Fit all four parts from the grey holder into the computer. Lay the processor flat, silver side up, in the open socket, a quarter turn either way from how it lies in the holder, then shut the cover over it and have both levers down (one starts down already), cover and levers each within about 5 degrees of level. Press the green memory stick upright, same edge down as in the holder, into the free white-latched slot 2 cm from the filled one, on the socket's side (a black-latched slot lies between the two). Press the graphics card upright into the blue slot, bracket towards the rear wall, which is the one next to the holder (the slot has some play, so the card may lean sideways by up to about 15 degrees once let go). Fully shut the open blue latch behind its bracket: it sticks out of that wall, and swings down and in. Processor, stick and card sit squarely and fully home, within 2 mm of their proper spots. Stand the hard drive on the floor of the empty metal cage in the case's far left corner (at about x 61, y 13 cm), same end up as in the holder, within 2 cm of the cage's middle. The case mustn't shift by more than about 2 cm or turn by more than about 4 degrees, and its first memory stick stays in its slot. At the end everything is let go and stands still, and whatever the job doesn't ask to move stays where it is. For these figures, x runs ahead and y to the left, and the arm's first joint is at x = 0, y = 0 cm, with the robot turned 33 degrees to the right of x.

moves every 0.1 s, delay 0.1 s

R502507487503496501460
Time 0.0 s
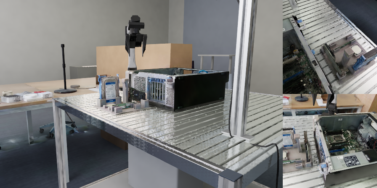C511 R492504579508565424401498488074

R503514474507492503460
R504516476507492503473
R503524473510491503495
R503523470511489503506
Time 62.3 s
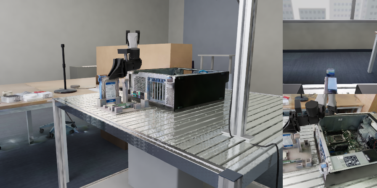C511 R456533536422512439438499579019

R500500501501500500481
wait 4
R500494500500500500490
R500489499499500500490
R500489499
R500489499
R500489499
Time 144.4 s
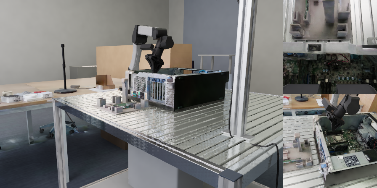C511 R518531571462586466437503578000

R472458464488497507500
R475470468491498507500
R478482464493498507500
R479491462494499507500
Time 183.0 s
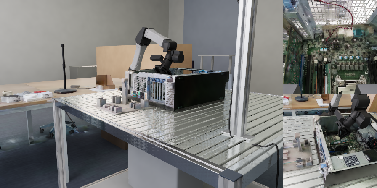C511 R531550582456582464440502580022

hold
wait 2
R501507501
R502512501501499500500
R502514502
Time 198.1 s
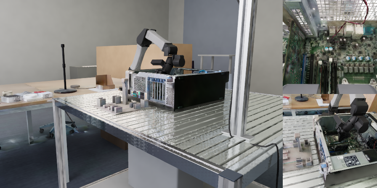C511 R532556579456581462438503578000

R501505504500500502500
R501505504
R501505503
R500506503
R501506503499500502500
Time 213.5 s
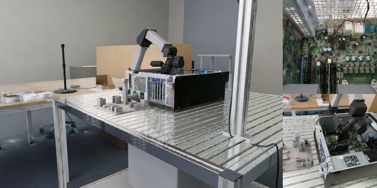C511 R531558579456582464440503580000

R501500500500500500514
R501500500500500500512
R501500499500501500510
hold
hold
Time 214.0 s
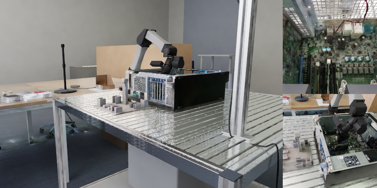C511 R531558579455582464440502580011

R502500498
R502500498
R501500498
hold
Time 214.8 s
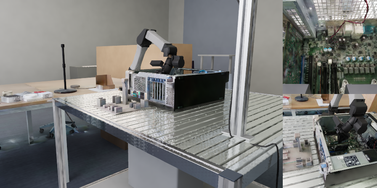C511 R531557578456582464440503580011

R500502500
R500502500
R500502500
R500502500
R500502500
R500502501
R499503501
R499502501
R499499501
R499495502501499501500
R501490502501498500500
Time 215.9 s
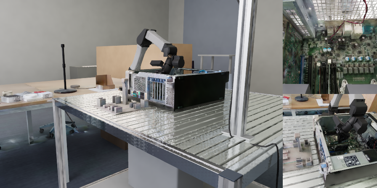C511 R531557579455582464440502580011

R503485501
R503478500
R504473500
R505469499498498498500
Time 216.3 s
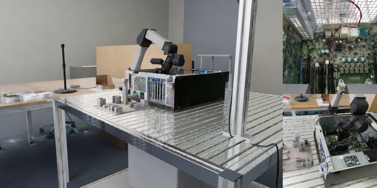C511 R531554579454582466440500580011

R504466499498498498500
R507467507499498496500
R511469515499497495500
R515476528501497493500
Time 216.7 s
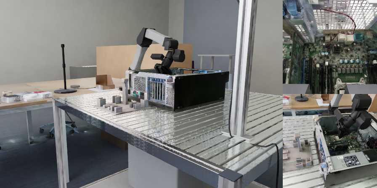C511 R530547580452582468440497580011

R521479537501498490500
R518484532501499490500
R514490535503500491500
R510495536504501492500
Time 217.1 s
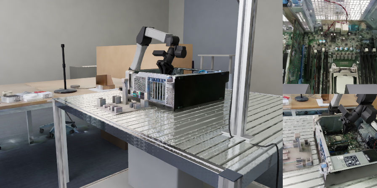C511 R536542588458584467437499578011

R510496537505501493500
R508494528503501493500
R507493523502501493500
R505494522502501494500
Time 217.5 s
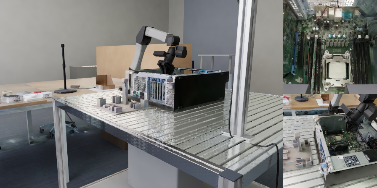C511 R539542596461587470438498578011

R505494523503500495500
R505494522503500495500
R503494520502500495500
R502494519502500495500
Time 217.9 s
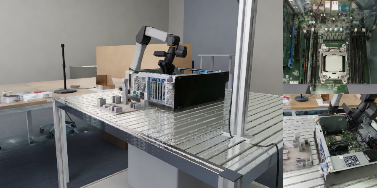C511 R540542600462588472438498578011

R502494518502500495500
R503494518502500496500
R502495517502500496500
R501495514501500496500
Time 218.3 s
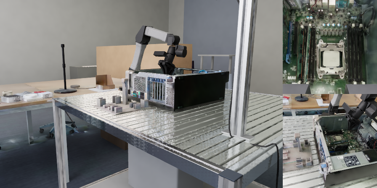C511 R541542603464589474438498578011

R500495511501500497500
R500494510500500497500
R500494509500500497500
R499494509500500497500
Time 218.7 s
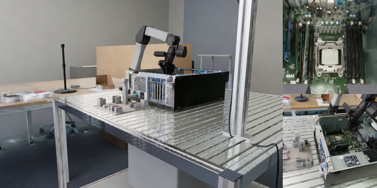C511 R542542604464590474438498579011

R499495507
R500498504
R500500503
hold
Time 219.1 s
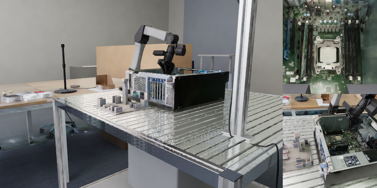C511 R541540606466590474438500579011

hold
hold
hold
R501501484497500502507
R501502469494501505507
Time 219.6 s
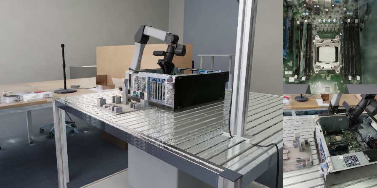C511 R541540606466591474438499579013

R501502468494501506500
R500505459493501509500
R499508453492501510500
R499507456492500510500
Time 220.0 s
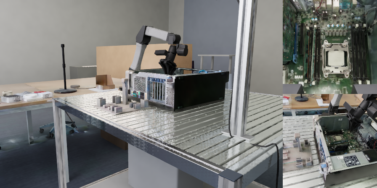C511 R543540599464588470439502579019

R496514465494500509500
R497519472495499507500
R497517478497500506500
R494520484499500506500
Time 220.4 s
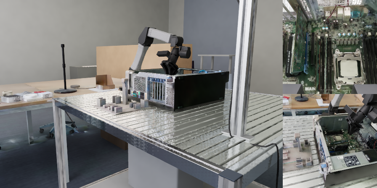C511 R544543591460584465440504580019

R494522488499500505500
R494520490500500505500
R491523494502500506500
R491522493501499506500
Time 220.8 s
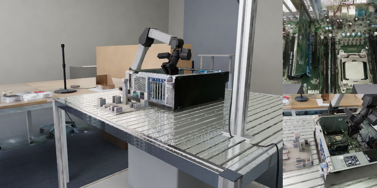C511 R545546589460584463440506580019

R491522493501499506500
R490521494502500506500
R491521493502500506500
R492523493502500506500
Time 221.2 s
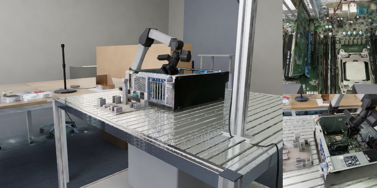C511 R545549589460584463439506579019

R491524494502500506500
R491520495502500506500
R491517495502500506500
R492514494501500505500
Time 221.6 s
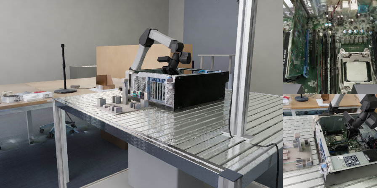C511 R544551589459584463439506579019

R492514494501500505500
R492514494501500505500
R492513494501500505500
R493511495501500505500
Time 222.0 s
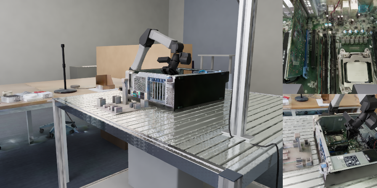C511 R544553589458583463440505580019

R495507497501499503500
R498502498
hold
hold
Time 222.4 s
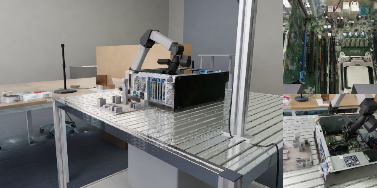C511 R542555588456582464439502579019

hold
hold
R500499500500501500481
R500500500500501500481
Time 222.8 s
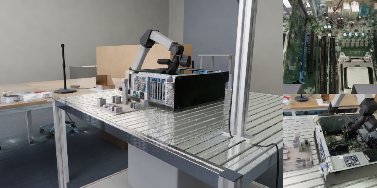C511 R542555588456582464439502579011

hold
hold
hold
hold
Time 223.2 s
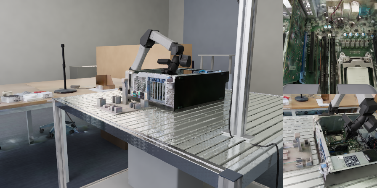C511 R542555588456582464439502579000

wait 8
R500500499
R500501500
R499502500
R498502501
R498502501
R498502502
R498503502
R499503503
R500503504500499501500
R500504504
R500505504
R500506504
R500506504
R500507504
R500507504
R500506504
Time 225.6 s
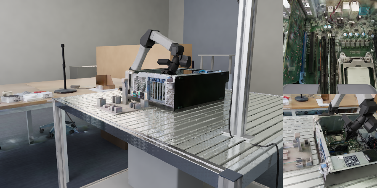C511 R542556587455582464439502580000

R500505504
R500505503
R500505503
R499503503
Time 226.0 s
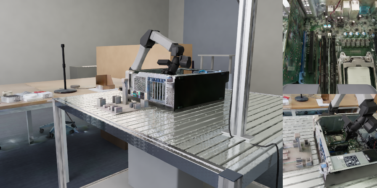C511 R542556587455582464439502580000

R499502503
R499501502
R499500502
R499500502
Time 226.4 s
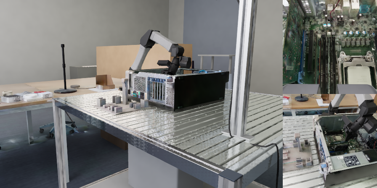C511 R542557587455582463439502580000

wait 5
R501501501
R501501501
R501502501
R501503502
R501503502
R501504502
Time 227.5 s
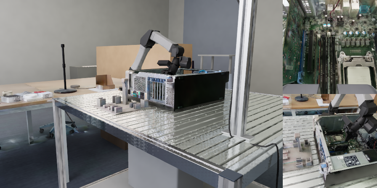C511 R542557588455581463439502579000

R502504502
R502504502
R501504502
R501504502
R502504502
R501504502
R501504502
R501504502
R501504502
R501504502
R501504502
R501504502
R501504502
R501504502
R501503502
R501502502
R500502501
R499501500
hold
R499500500
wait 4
R501500501
R502500502
R503500502
R504500503
R504500502
R504500502
